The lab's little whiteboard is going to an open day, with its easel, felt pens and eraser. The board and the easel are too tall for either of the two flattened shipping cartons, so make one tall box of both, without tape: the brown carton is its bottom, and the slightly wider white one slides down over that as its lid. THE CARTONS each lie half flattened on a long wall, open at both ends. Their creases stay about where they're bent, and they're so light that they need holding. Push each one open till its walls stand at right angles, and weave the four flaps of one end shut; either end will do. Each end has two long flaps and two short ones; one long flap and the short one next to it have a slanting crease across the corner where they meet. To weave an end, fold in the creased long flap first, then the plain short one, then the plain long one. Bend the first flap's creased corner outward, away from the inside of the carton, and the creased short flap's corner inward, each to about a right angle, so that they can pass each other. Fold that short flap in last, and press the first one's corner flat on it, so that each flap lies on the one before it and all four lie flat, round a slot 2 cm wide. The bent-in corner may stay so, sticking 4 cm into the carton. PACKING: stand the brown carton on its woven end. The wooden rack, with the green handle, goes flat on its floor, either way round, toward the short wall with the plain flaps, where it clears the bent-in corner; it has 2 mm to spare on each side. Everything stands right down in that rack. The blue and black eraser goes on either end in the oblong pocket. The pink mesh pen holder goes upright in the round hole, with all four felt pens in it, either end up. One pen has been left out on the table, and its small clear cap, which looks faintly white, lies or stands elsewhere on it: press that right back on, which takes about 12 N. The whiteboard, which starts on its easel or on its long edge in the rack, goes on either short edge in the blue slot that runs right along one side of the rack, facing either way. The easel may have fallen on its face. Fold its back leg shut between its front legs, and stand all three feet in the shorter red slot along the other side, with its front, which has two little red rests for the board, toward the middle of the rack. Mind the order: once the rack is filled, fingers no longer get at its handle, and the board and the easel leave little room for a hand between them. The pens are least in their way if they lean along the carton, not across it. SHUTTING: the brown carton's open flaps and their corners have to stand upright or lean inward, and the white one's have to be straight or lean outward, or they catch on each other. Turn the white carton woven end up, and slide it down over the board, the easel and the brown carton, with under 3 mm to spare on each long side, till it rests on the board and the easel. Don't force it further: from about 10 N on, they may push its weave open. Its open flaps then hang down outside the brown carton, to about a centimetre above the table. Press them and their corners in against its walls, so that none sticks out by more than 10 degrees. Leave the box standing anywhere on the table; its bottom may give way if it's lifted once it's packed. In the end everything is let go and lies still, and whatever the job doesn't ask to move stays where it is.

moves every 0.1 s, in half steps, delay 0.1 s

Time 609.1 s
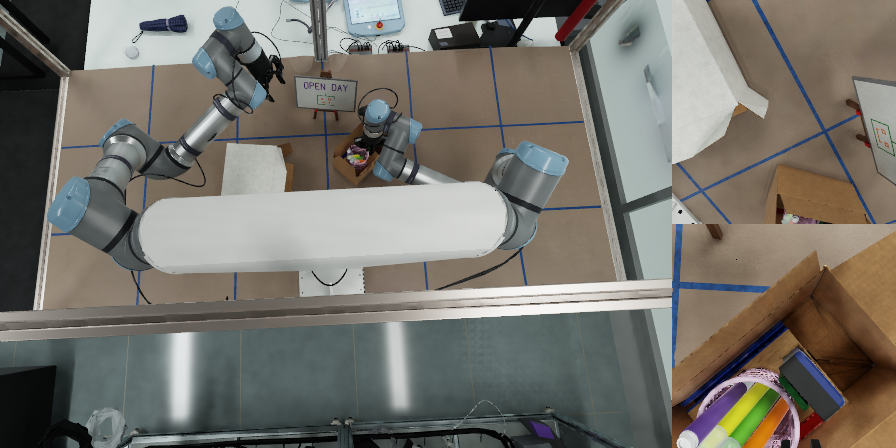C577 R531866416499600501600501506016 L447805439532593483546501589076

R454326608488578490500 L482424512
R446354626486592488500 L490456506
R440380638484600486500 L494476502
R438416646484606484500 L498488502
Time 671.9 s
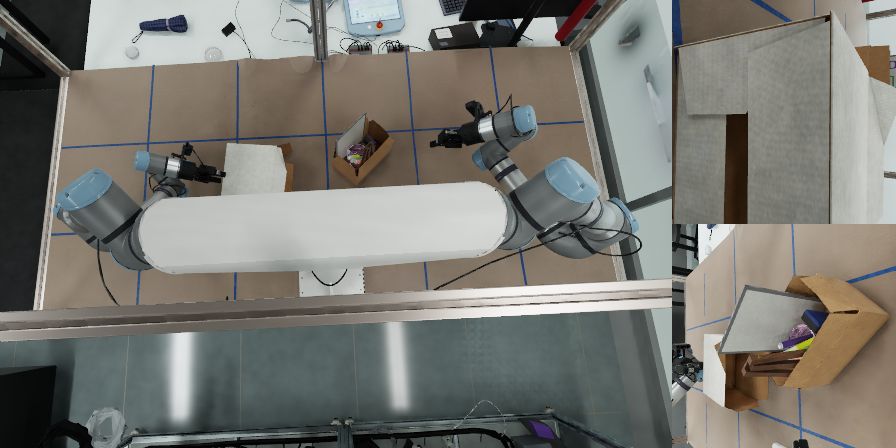C577 R581822397423564503564577498000 L387880385588547493547412497087

L552522498
L550516498
L538508498
L528504498
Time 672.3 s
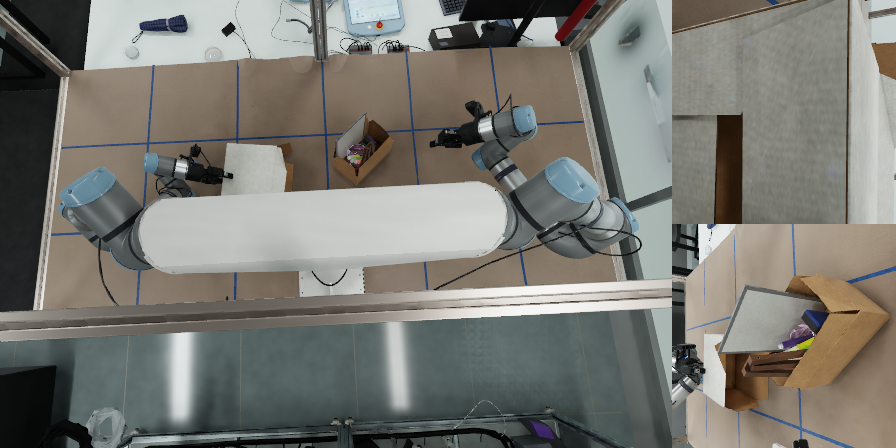C577 R581822396423564502564577498000 L393883385588547494547412497087

L522486498
L522470500
L522454498
L522444498
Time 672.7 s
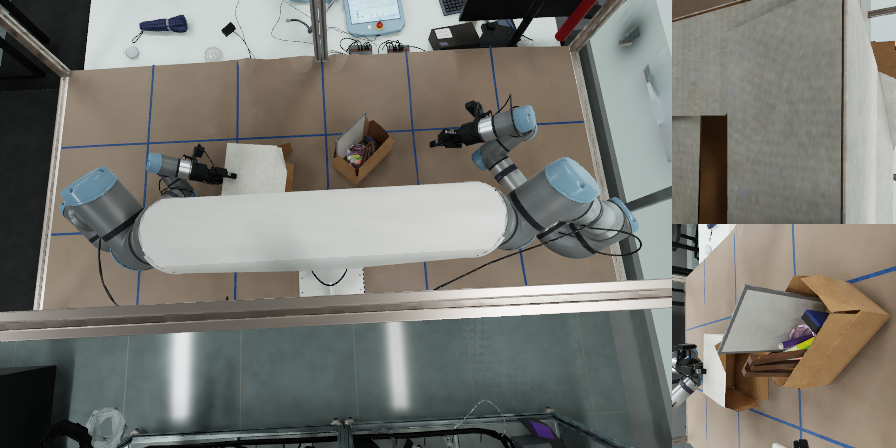C577 R581822396423564502564577498000 L396881384588547493547412497087

L524438500
L528436500
L530436500
L532436500
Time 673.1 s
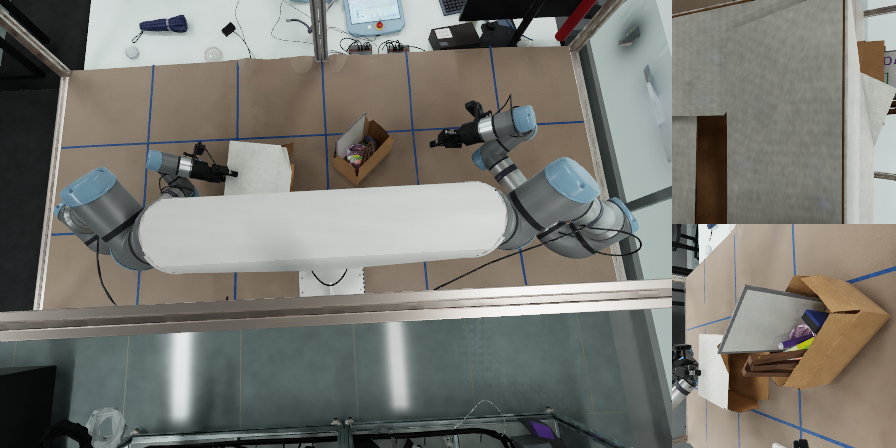C577 R581822396423564502564577498000 L399874384588547493547412497087

L532438500
L534438498
L536440498
L538440498
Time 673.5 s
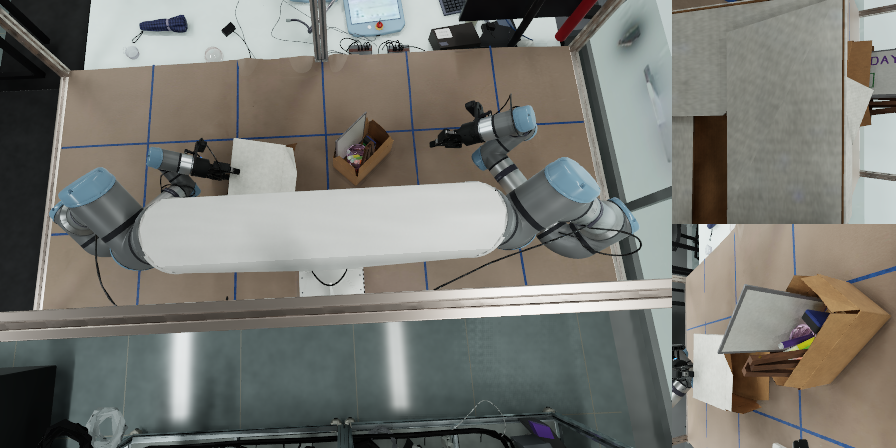C577 R581822396423564502564577498000 L403867384588547493547412497087

L528454500
L520468500
L510480500
L506490500
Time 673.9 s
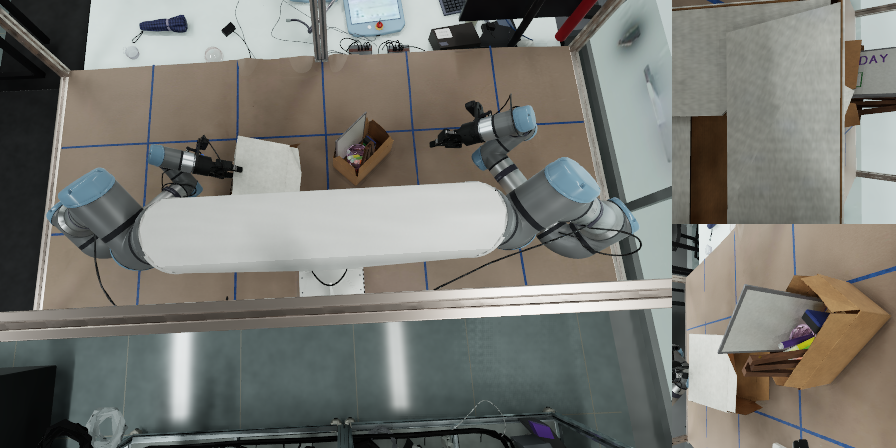C577 R581822396423564502564577498000 L406862384588547493547412497087

L502494500
hold
hold
hold
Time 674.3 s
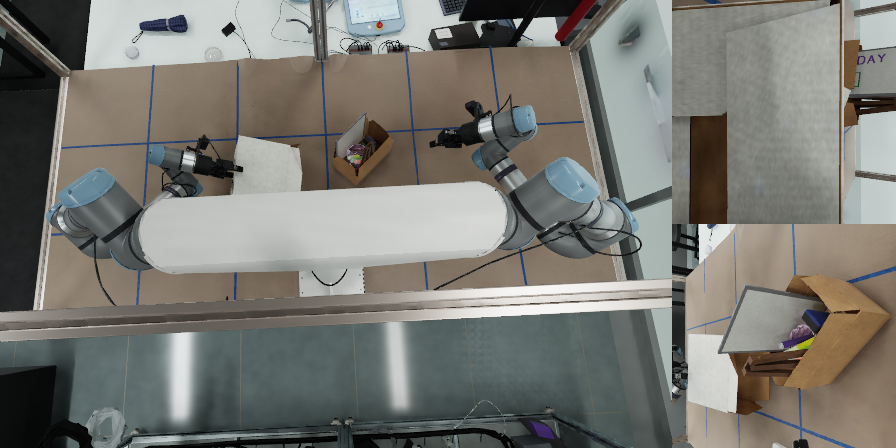C577 R581822396423564502564577498000 L407861384588547493547412497087

hold
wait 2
L496494502500500500460
L490488502500500500460
L490466502500500500460
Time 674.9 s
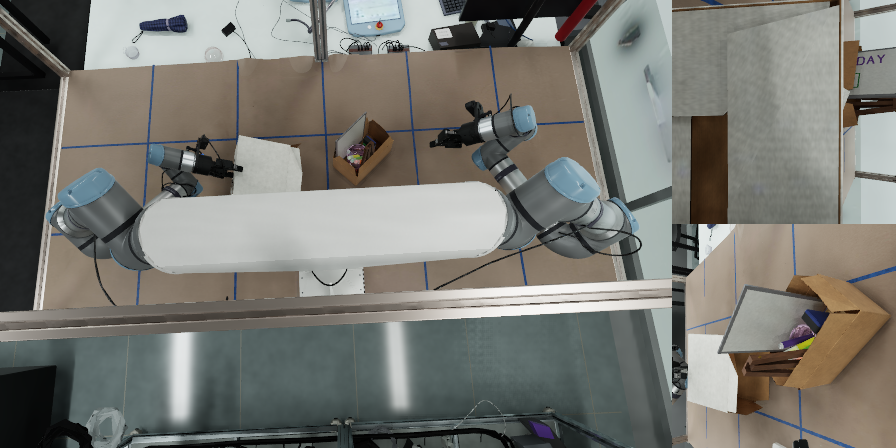C577 R581822396423564502564577498000 L406861384588547494547412497087

L490444500
L504414502504504508460
L518390504506508516460
L540366508512516530460
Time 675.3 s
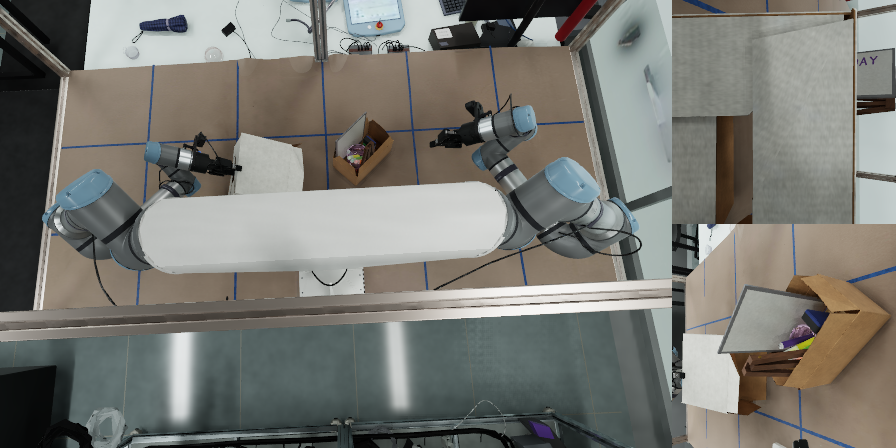C577 R581822396423564502564577498000 L406853384587548493548412496063

L558348510518524540460
L570336512522530548490
L574338512522530550490
L560366506518526542490
